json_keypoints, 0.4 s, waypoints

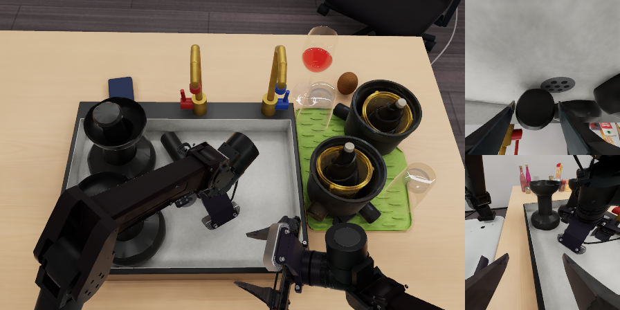R 208 -44 113, 23 91 -34, 97 -25 -1, 86. L 405 60 39, 43 25 -87, -51 86 0, 68. Camera -5 8 853, 50 -3 -87, -1 -100 3
{"right": {"points": [180.0, -153.2, 153.8, 156.4, -30.7, 113.2, 259.3, -57.4, 112.0]}, "left": {"points": [353.4, 30.0, 142.7, 382.7, 97.9, 38.4, 427.1, 22.3, 38.6]}}

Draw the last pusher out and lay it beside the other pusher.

{"right": {"points": [183.8, -150.2, 154.4, 159.9, -27.6, 113.3, 264.2, -54.8, 112.8]}, "left": {"points": [341.2, 27.1, 202.4, 367.9, 97.4, 97.6, 416.3, 15.9, 98.1]}}
